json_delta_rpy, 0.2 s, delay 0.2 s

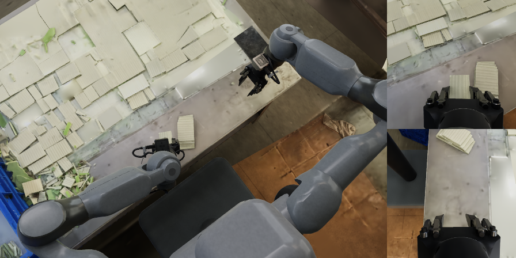R 385 -409 68, -1 34 -94, 100 2 0, 51. L 400 -62 74, 41 -21 -89, -46 -89 0, 45. Camera 163 -12 1400, 16 -11 -98, -59 -81 0

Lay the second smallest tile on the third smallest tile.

{"right": {"position": {"x": -2.1, "y": -51.3, "z": -4.1}, "rotation": {"roll": 0.1, "pitch": -0.2, "yaw": -10.6}, "grip": 0.56}, "left": {"position": {"x": -9.4, "y": -22.7, "z": 1.5}, "rotation": {"roll": -0.1, "pitch": 0.0, "yaw": -2.6}, "grip": 0.38}}
